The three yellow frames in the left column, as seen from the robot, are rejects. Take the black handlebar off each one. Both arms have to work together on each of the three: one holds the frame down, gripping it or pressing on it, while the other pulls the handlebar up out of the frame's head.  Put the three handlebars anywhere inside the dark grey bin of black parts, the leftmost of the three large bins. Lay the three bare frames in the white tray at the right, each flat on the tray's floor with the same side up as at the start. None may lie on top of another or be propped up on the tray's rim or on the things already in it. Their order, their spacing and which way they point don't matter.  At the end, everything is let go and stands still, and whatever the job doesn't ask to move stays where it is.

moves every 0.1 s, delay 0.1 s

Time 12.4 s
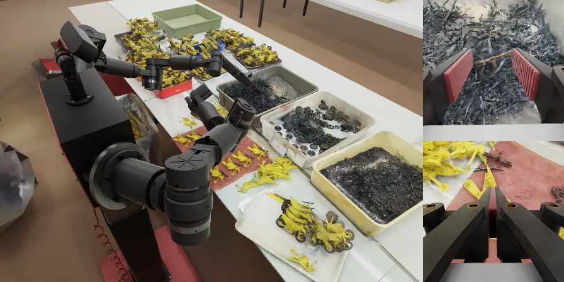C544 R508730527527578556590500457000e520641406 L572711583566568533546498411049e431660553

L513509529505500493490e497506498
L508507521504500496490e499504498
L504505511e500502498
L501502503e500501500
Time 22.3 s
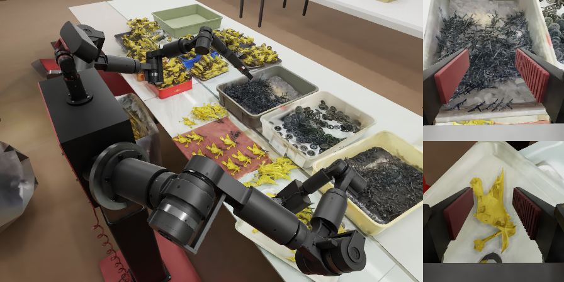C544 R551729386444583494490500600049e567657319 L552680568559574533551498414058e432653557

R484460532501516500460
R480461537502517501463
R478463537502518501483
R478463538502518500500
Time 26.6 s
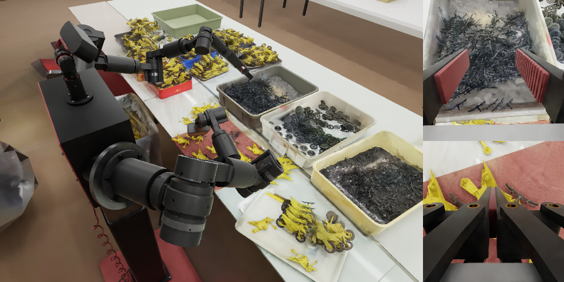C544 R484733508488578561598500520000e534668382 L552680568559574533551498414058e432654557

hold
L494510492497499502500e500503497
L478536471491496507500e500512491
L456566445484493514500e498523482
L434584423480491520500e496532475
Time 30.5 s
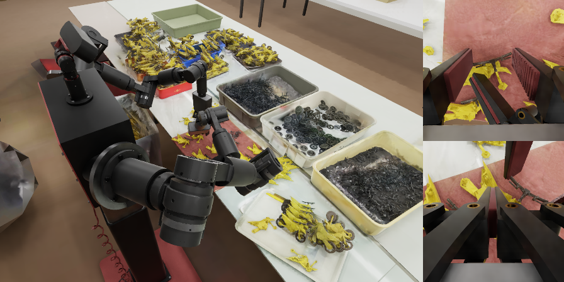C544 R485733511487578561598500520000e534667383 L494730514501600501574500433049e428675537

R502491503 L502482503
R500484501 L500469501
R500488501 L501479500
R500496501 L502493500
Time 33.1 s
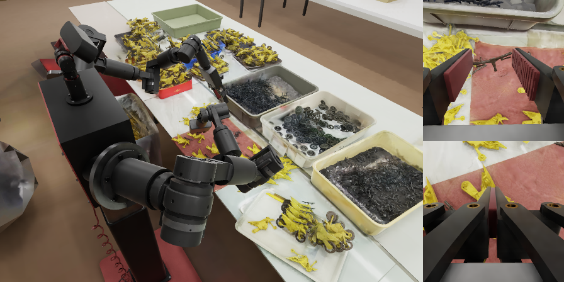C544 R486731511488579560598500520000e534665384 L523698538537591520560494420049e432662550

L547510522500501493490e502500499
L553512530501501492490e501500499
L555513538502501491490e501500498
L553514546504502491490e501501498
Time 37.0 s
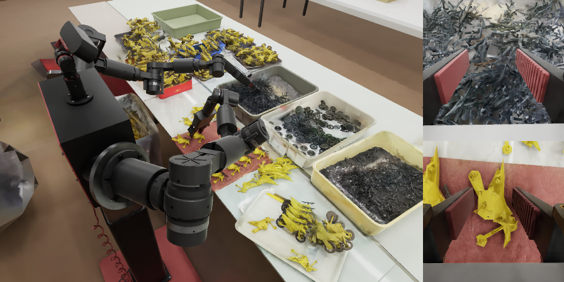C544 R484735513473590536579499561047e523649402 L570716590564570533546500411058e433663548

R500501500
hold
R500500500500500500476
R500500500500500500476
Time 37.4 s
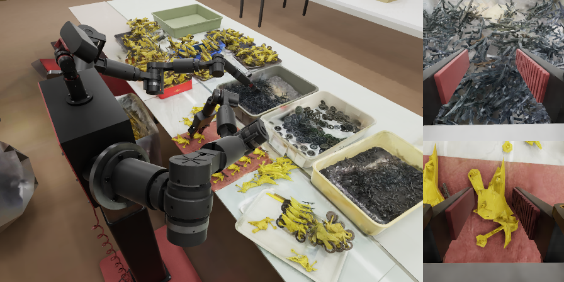C544 R484735513473589536579499561040e523650402 L570716590564570533546500411058e433663548

R500500500500500500484
R500503497499500500484
R500500499500500500484
R502485498 L498487499499499501500
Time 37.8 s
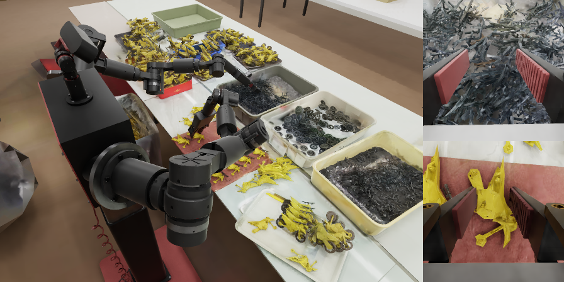C544 R483735513473590535579500561041e524649401 L570716590564570533546500411058e433662548

R504472495 L496473497498499502500
R511465486500491499490 L490465489498499503500
R516463478500483499490e527482494 L483464485498498503500
R521465474500482500490 L479467480498499502500
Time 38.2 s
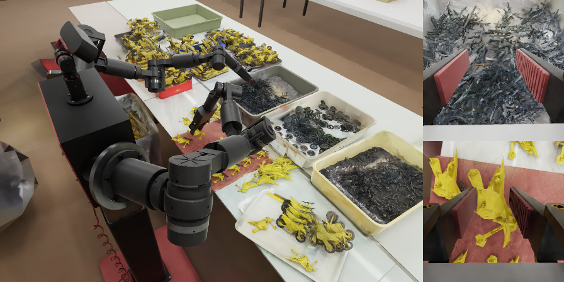C544 R486722507469590532571500571041e531646399 L566704586560573533548500412058e434660550

R526468472500482500490 L476469477498499502500
R524469470500483500490 L476469477498499502500
R523469470500483500490 L475471477498499502500
R523468470500482500490 L475470476498498502500
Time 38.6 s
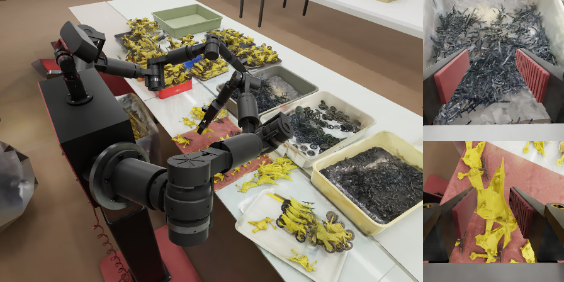C544 R495710494462590521547499588041e540639396 L556691576557576532550499413058e434659551

R523468470499482500490 L475471476499499503500
R514481484499490500490 L486483486
R504494497 L497494496
L501498500
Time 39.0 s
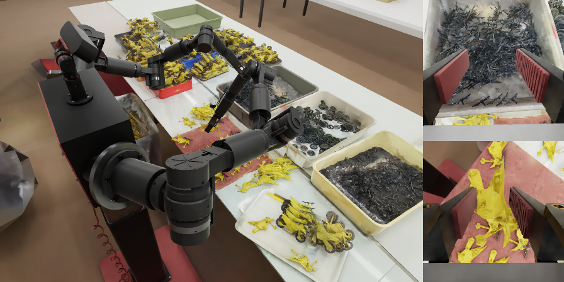C544 R501700487459590515532499595041e545634395 L550682569556577531550499414058e435658551

hold
hold
R502501498e502502497
R509504492500497500490e506505494
R517508484501494499490e509508490
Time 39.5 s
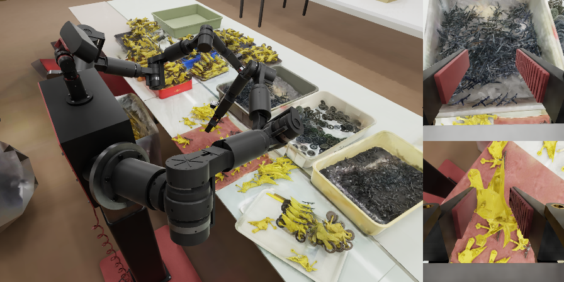C544 R502701485459590514530499595041e546635394 L550682570556577531550499414058e435658551

R525512477501492499490e513511485
R533515469500489499490e515512482
R538517462500488499490e517513478
R542519455500487499490e519515474
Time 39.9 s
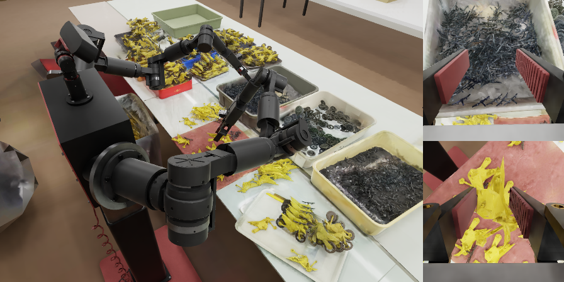C544 R515707473459591508513497599041e551640387 L550682570555577531550499414058e435658551

R545520449500485498490e519516471
R546520444499484499490e518515469
R546518440499484499490e518514467
R544517437499484499490e517513464
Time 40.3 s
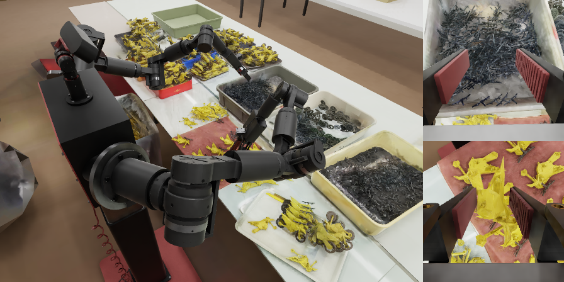C544 R533715450460591498487497599041e559646374 L550682570555577531550499414058e435658551

R541515435498484500490e516512464
R538512437498485500490e514509466
R534509440498486501490e512507467
R530507443498487501490e510506470
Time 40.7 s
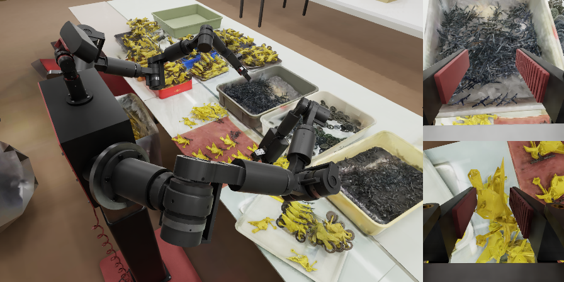C544 R549720424461591487463498593041e565650361 L550682570555577531550499414058e435658551

R525504450498489501490e508504474
R519502459498491501490e506502479
R514501470498494500490e504501485
R508500483499497500490e502500492
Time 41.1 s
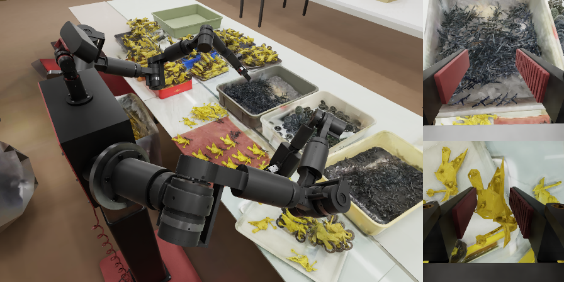C544 R557721407463590479450499586041e567651352 L550682570555577531550499414058e435658551

R503500493e501500497
R501500498
hold
hold
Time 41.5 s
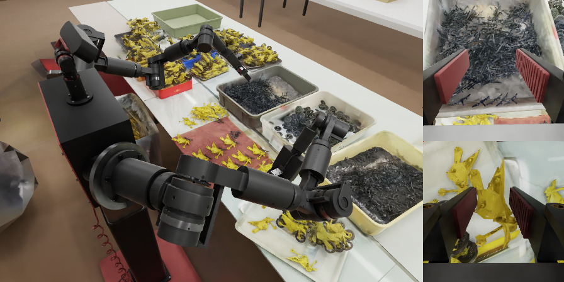C544 R558721405463590478449500586041e568652350 L550682570555577531550499414058e435658551

hold
R500506500
R500512500
R500515499500499500490
R500515499
R500515499
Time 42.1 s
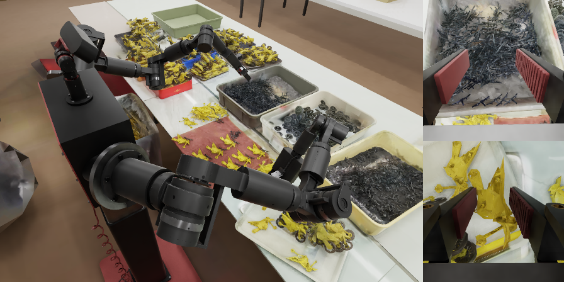C544 R559726405463591478448499585041e567653350 L550682570555577531550499414058e435658551

R500514499
R500514499
R500510499499499500490
R500509500
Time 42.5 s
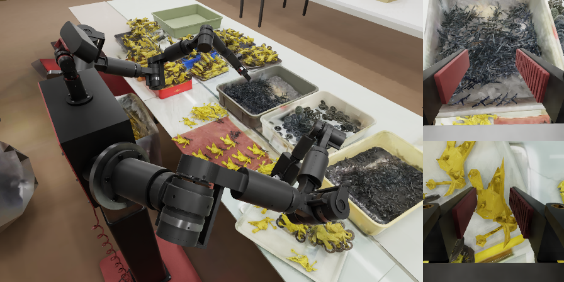C544 R559731404463590477447500585041e566655350 L550682570555577531550499414058e435658551

R499512500
R499510500
R499507500
R500503500500500500514
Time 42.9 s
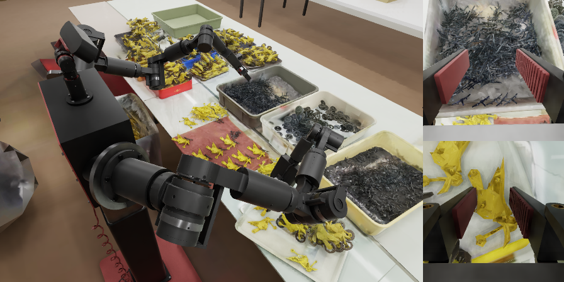C544 R559735404464590477447500585041e566656350 L550682570555577531550499414058e435658551

R500501500500500500510
R500501500500500500508
hold
hold
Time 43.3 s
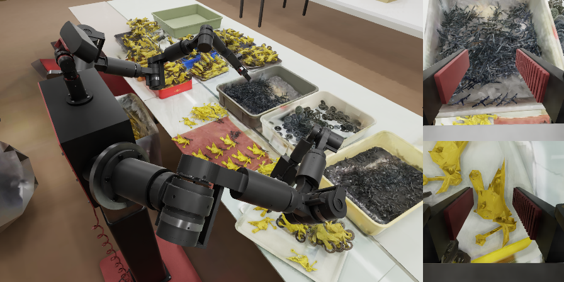C544 R559735404464590477447500585049e566656351 L550682570555577531550499414058e435658551

hold
R497483503
R495466505
R485459516501508501460
R476459526502516502460
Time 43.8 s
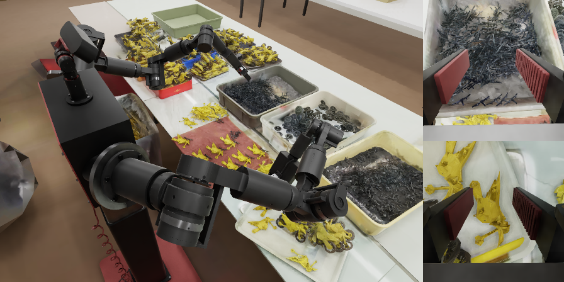C544 R555725407461590479453501588037e566655352 L550682570555577531550499414058e435658551

R470461531502517503463
R469463532502518503483
R468463533502518502500e497501508
R468464532502517502500
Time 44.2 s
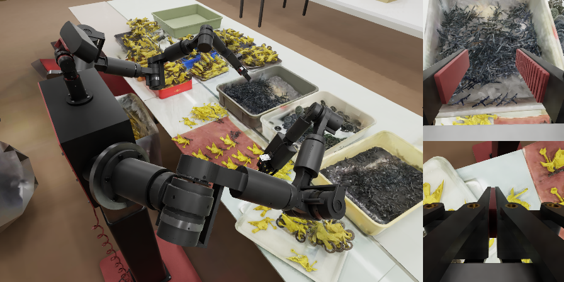C544 R543709420454589492481499598000e565655355 L550682570555577531550499414058e435658551

R469463532503516502500
R469463532502517503500
R469463532502517503500
R468463533503517502500
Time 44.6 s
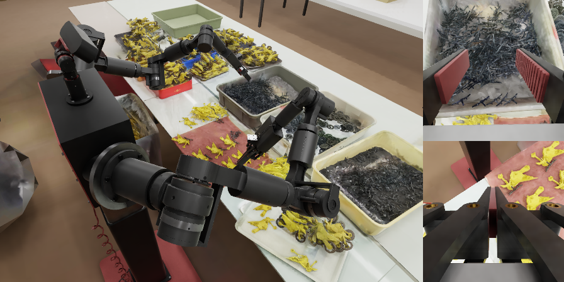C544 R530694433451587507509497600000e562656361 L550682570555577531550499414058e435658551

R468463533503517502500
R468463532502517502500
R481478519502509501500
R494493506
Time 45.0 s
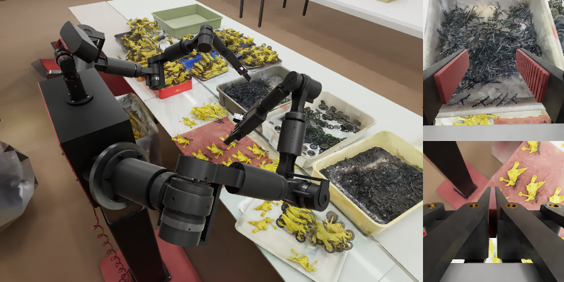C544 R517680445452585521530494595000e559656367 L550682570555577531550499414058e435658551

hold
hold
R499503502499501500500e499501501
R496511509498505500500e496504502
R492521517496510500500e492508504
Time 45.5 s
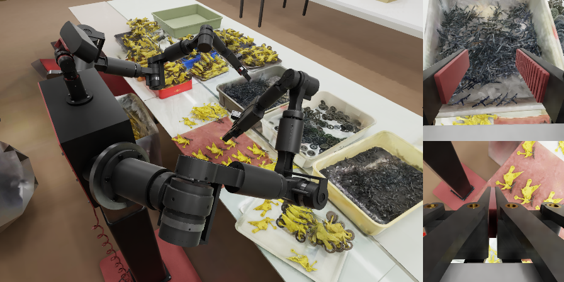C544 R518681447453586522534495594000e557657369 L550682570555577531550499414058e435658551

R487531524494515499500e487512506
R483539529494518499500e483515507
R479545533494520498500e480518508
R476549535494522498500e477518509
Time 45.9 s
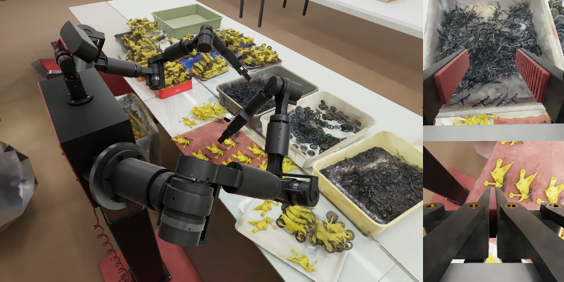C544 R512697459461588526559503581000e551662371 L550682570555577531550499414058e435658551

R472550537496522498500e474519509
R469549537498522497500e472520508
R466546537501521497500e470519508
R463539536503519497500e470518507
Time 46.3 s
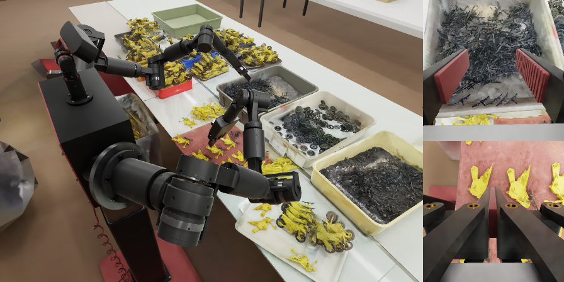C544 R500717476474590535584503555000e541670375 L550682570555577531550499414058e435658551

R459531535505518498500e470516507
R456522532508516500500e471514505
R455514530509513501500e473513503
R456508526509510501500e474510504
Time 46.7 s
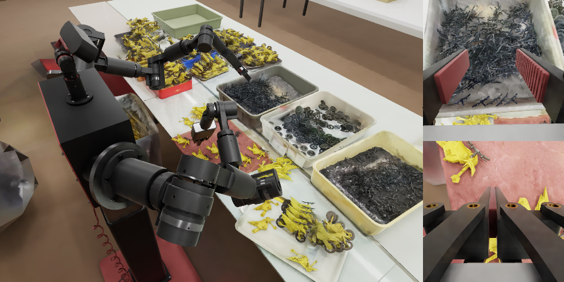C544 R484728489485586548595499531000e529676377 L550682570555577531550499414058e435658551

R458502522509507502500e477509502
R464496518509505503500e482506502
R472496512506504503500e487504501
R483498507504502501500e492502501
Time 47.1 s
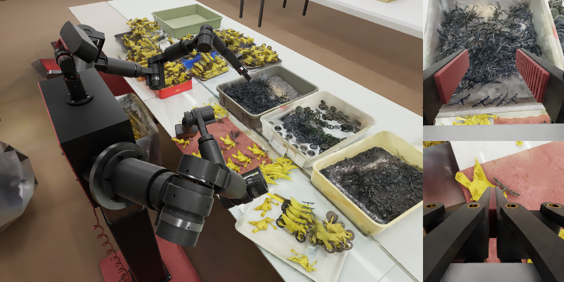C544 R469727497487579559598500521000e522679378 L550682570555577531550499414058e435658551

R493499503e497501500
hold
hold
hold
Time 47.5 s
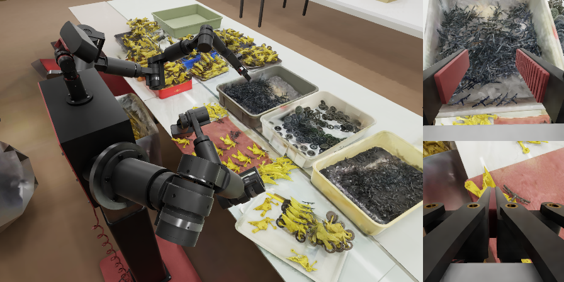C544 R467727498487578561598499521000e520680378 L550682570555577531550499414058e435658551

hold
R499507502e498501500
R496521506500499500500e494503499
R496525506e494503499
R498514503e496501500
R498502501
